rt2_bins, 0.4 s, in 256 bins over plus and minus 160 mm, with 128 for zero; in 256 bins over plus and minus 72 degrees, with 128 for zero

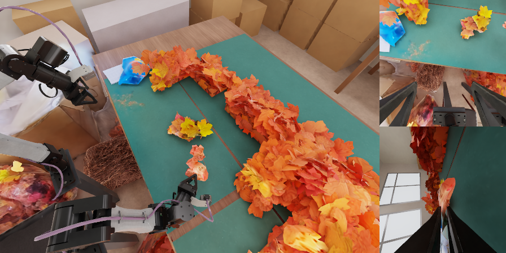R 461 -242 116, 85 47 -26, -21 -17 -96, 9. L 281 222 319, 48 0 -88, 3 -100 1, 90. Camera 323 -406 838, 31 44 -84, 81 -58 0

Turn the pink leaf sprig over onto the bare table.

0 104 101 128 123 126 114 244 128 128 128 128 128 128 0
